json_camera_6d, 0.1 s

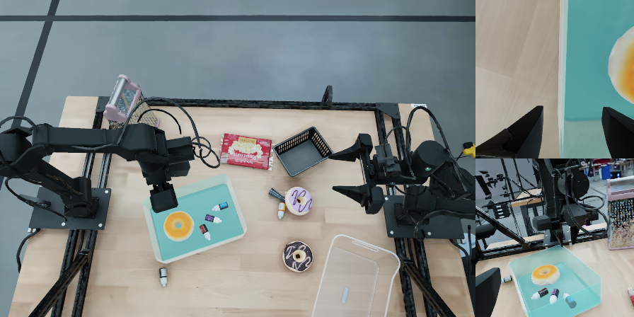R 224 32 826, -100 -1 5, 3 -83 56, 80. L -205 83 978, 1 51 86, 32 81 -49, 33. Camera 1024, 0 -42 -91
{"right": {"position": [0.224, 0.032, 0.826], "rotation": [-0.040, -0.562, -0.826, 0.033, -0.827, 0.561], "gripper": 0.080}, "left": {"position": [-0.205, 0.083, 0.978], "rotation": [0.948, -0.279, 0.156, 0.319, 0.813, -0.488], "gripper": 0.033}}

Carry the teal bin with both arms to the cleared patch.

{"right": {"position": [0.201, 0.029, 0.818], "rotation": [-0.177, -0.554, -0.813, 0.037, -0.829, 0.557], "gripper": 0.080}, "left": {"position": [-0.205, 0.083, 0.978], "rotation": [0.948, -0.279, 0.156, 0.319, 0.813, -0.488], "gripper": 0.032}}
